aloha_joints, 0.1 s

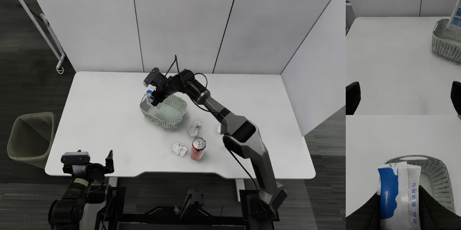R joints 45 131 -130 8 60 -22, 395 128 209, 29 51 -81, 89 -44 4, 31. L joints 2 1 -29 -1 62 1, 113 308 248, 85 2 -53, 3 -100 0, 100. Camera -119 46 931, 50 0 -87, 3 -100 1
[0.044, 0.012, -0.498, -0.013, 1.080, 0.015, 1.00, 0.787, 2.292, -2.272, 0.142, 1.045, -0.381, 0.31]

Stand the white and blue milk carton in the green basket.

[0.044, 0.012, -0.498, -0.013, 1.080, 0.015, 1.00, 0.788, 2.368, -2.330, 0.142, 1.075, -0.373, 0.20]
